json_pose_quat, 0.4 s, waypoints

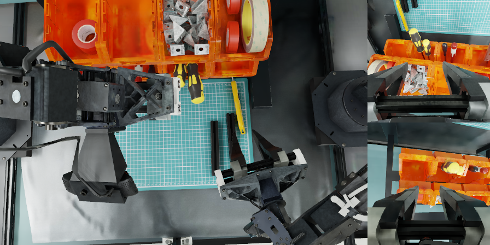R -94 -144 244, 83 16 -53, -21 98 -3, 30. L -39 31 369, 21 -25 -95, 7 97 -24, 53. Camera -158 -29 810, 18 0 -98, -4 -100 -1
{"right": {"position": [-0.094, -0.144, 0.244], "rotation": [0.483, -0.100, 0.869, 0.038], "gripper": 0.030}, "left": {"position": [-0.039, 0.031, 0.369], "rotation": [0.108, 0.022, 0.986, -0.125], "gripper": 0.053}}

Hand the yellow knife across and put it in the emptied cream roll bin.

{"right": {"position": [-0.044, -0.173, 0.171], "rotation": [0.289, -0.074, 0.954, 0.019], "gripper": 0.040}, "left": {"gripper": 0.054}}
